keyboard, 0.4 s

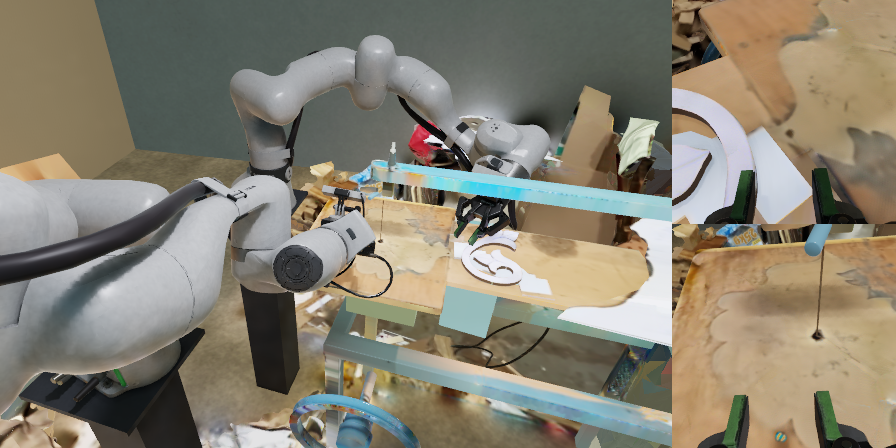R 31 548 765, 25 45 86, 96 1 -28, 38. L 322 622 876, -62 54 -57, -69 -2 72, 33. Camera 652, 0 56 83, 100 0 0

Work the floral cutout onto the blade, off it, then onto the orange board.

L> d5 f1 s8 k1 e4 x1
